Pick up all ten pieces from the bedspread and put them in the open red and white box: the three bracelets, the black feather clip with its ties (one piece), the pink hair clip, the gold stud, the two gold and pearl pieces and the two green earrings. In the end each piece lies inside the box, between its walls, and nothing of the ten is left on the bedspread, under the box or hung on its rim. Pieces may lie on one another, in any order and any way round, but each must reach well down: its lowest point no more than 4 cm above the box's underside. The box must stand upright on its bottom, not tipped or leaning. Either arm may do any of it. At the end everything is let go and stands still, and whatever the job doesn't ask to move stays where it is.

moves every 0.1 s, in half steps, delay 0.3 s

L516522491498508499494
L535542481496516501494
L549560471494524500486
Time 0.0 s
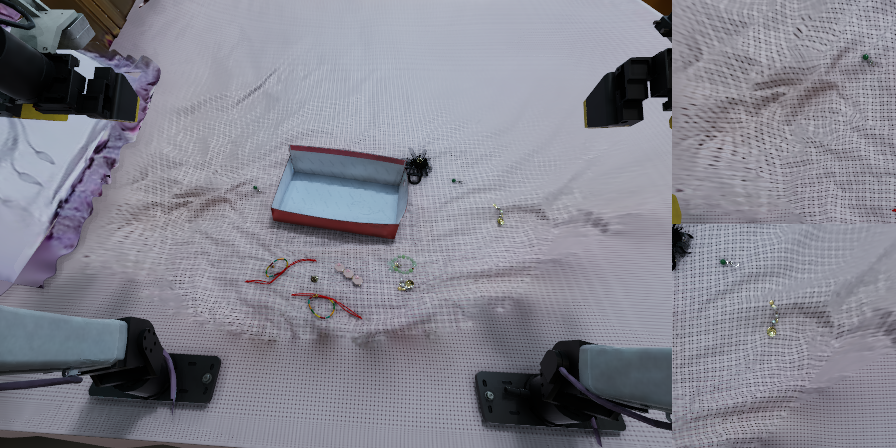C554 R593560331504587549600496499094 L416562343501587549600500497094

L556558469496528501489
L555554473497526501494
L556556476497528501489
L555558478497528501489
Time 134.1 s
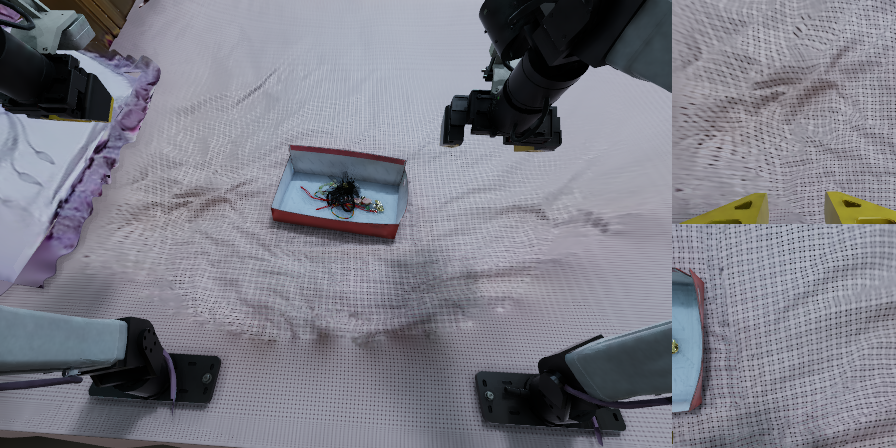C554 R559579346508590542599496490093 L416562342502587548600500497022

R550470463501484503500
R563462461503486503500
R544460467506486502500
R540454468508484503500
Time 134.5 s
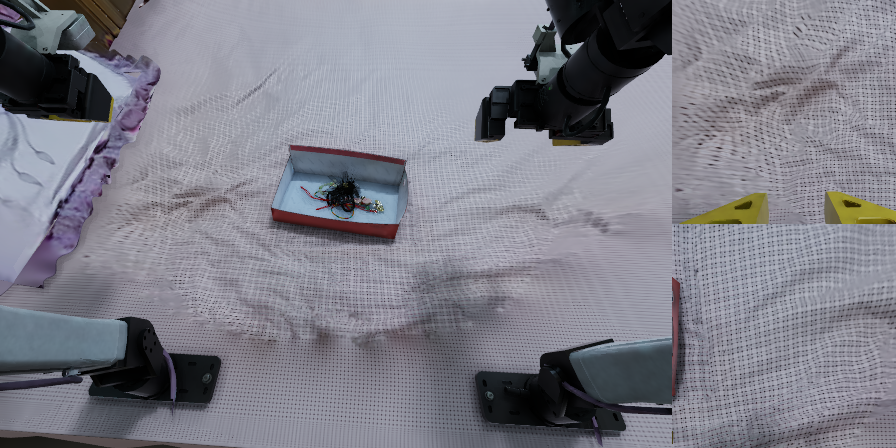C554 R570574341508590543599495491093 L416562342502587548600500497022

R539454469508482503500
R543456469507484505500
R539458469508486503500
R513468477507484505500
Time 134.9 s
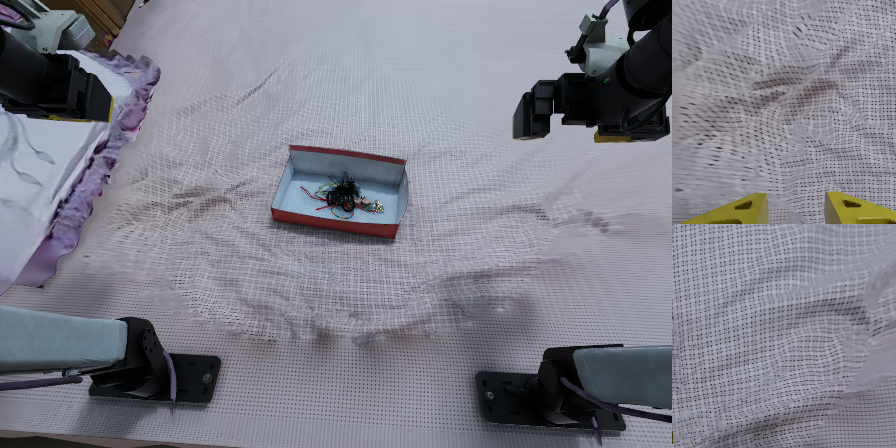C554 R580570338509590544599494492093 L416562342502587548600500497022

R505472481507484505500
R504474482507486505500
R509472482509488505500
R507474486509488505500
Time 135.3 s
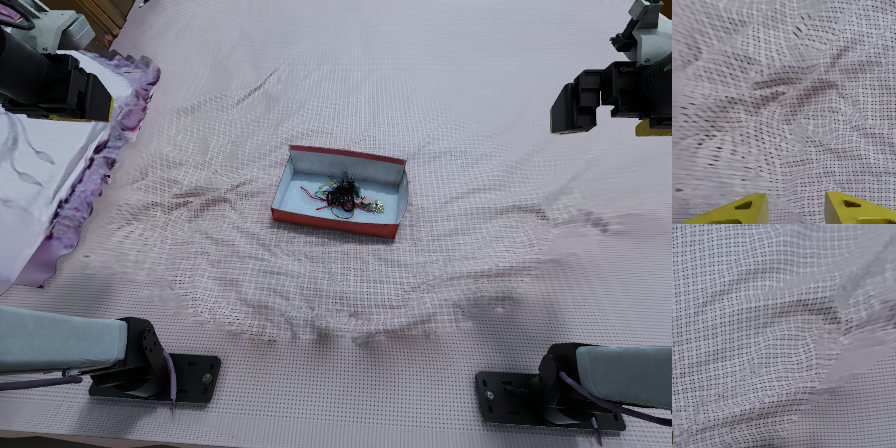C554 R589565335509589545600494493093 L416562342502587548600500497022

R503476486509488505500
R500476487509488505500
R500476489509490503500
R500476489509490503500
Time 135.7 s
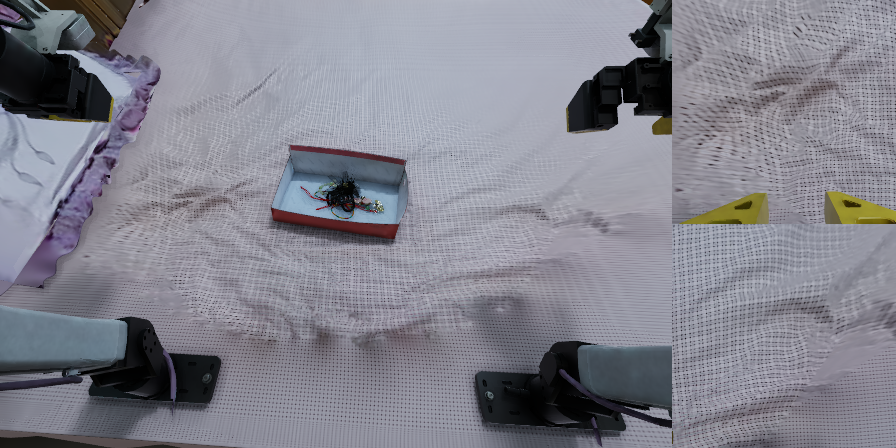C554 R592564333508589545600494494093 L416562342502587548600500497022

R495480490508490503500
R492482493507492505500
R488486493507492505500
R487486495507492505500
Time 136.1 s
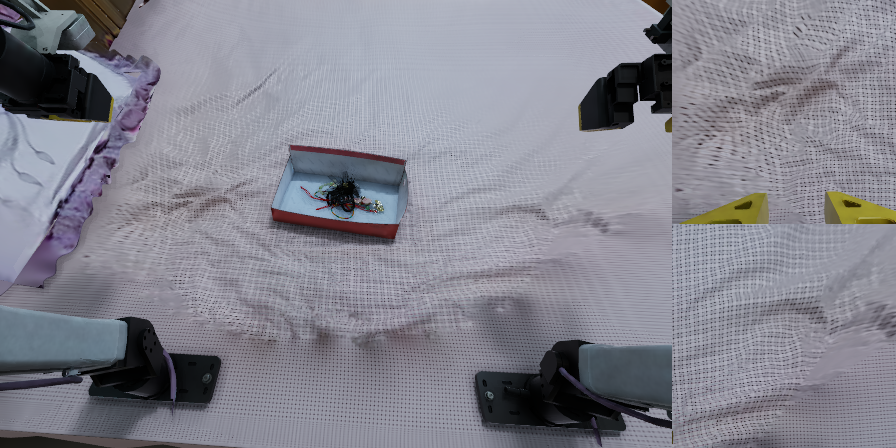C554 R594562332507589546600494496093 L416562342502587548600500497022

R489488496507494505500
R489488496507494505500
R491488497507496505500
R492490497506496502500
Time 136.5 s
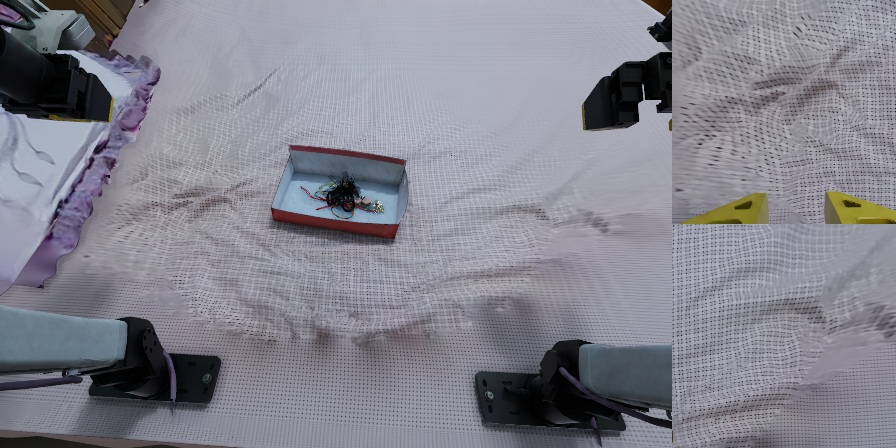C554 R594562332507589546600494497093 L416562342502587548600500497022

R496494499
hold
hold
hold
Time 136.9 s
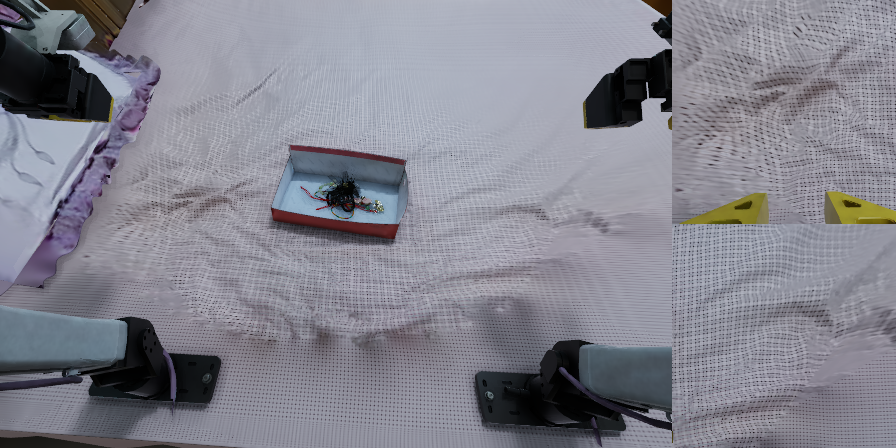C554 R593560331504587548600496499093 L416562342502587548600500497022

hold
hold
hold
hold
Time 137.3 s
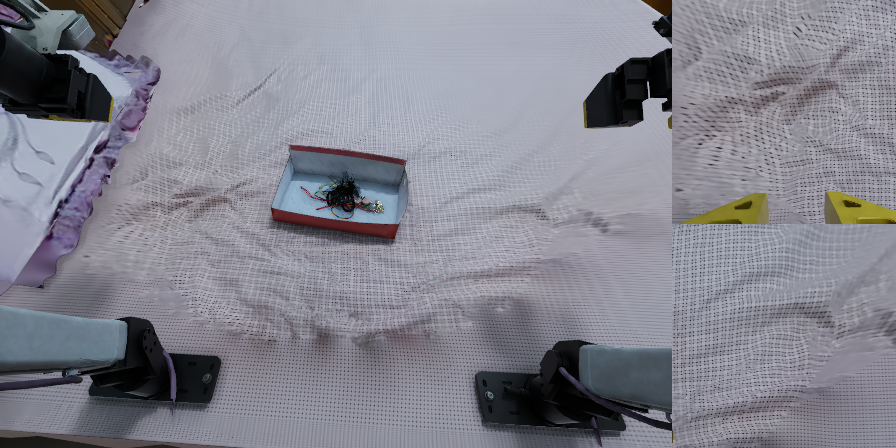C554 R593560331503587549600496500093 L416562342502587548600500497022

hold
hold
hold
hold
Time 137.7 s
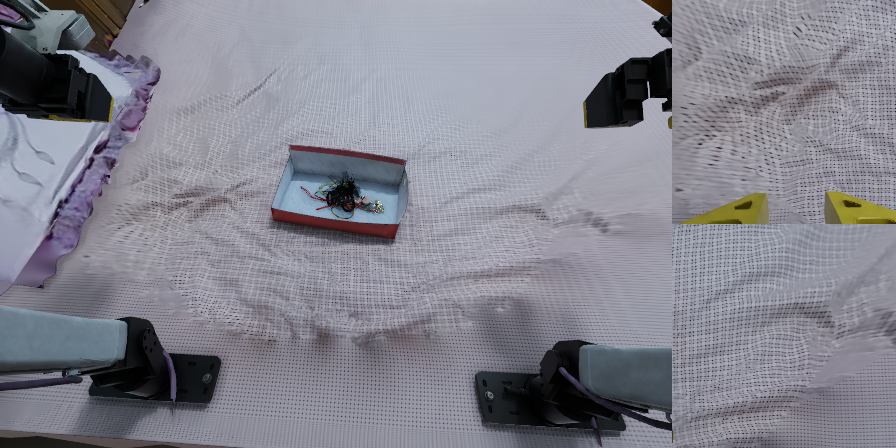C554 R593560331503587549600496499093 L416562342502587548600500497022

hold
hold
hold
hold
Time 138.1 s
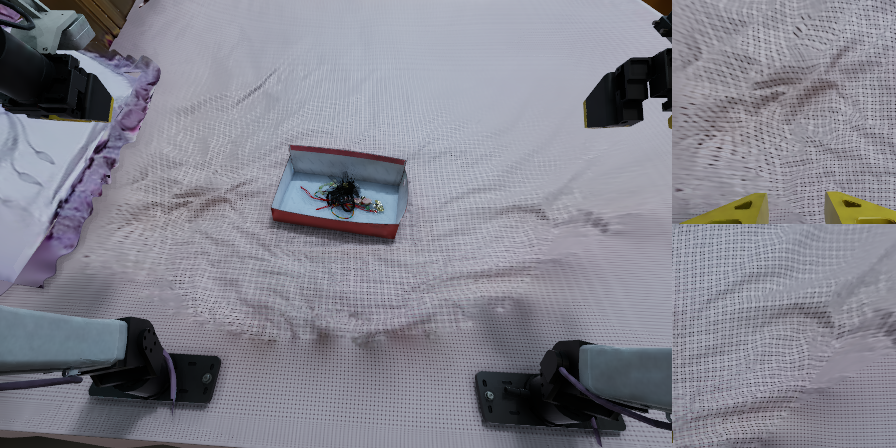C554 R593560331503587549600496499093 L416562342502587548600500497022

done
